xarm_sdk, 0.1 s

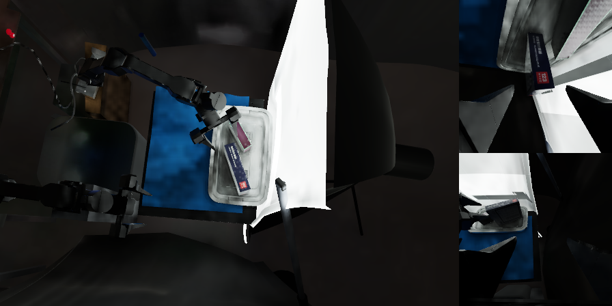R 346 -259 278, 77 -3 -64, -3 -100 0, 86. L 560 10 149, 52 -59 -62, 80 58 12, 86. Camera 609 -286 1408, -2 20 -98, 99 11 0
right.set_servo_cartesian([346.1, -259.4, 277.9, 179.6, -50.1, -1.5])
right.set_gripper_position(850)
left.set_servo_cartesian([559.5, 9.7, 148.6, 168.8, 50.7, 117.2])
left.set_gripper_position(850)

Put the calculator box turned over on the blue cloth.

right.set_servo_cartesian([346.2, -259.4, 278.0, 179.5, -50.2, -1.5])
left.set_servo_cartesian([566.3, 1.4, 145.4, 167.8, 50.5, 115.9])
